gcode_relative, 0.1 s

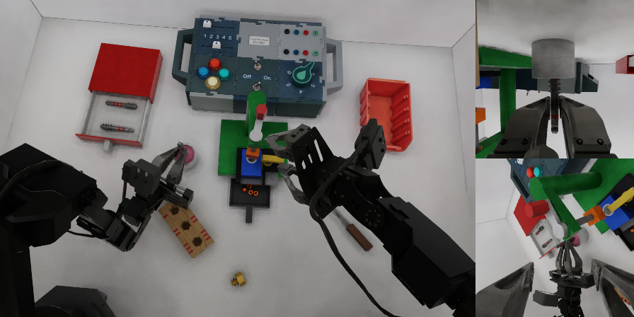R 325 -42 253, 51 53 -67, -50 -45 -74, 57. L 371 149 72, 89 -35 -28, 37 93 1, 10. Camera 154 16 774, 29 1 -96, 9 -100 1

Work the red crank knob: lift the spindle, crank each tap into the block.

T1 G91 G1 X5.2 Y2.5 Z2.5 A-1.4 B3.9 C-0.2 S57.7
T2 G91 G1 X0.0 Y0.0 Z0.0 A0.0 B0.0 C0.0 S0.0
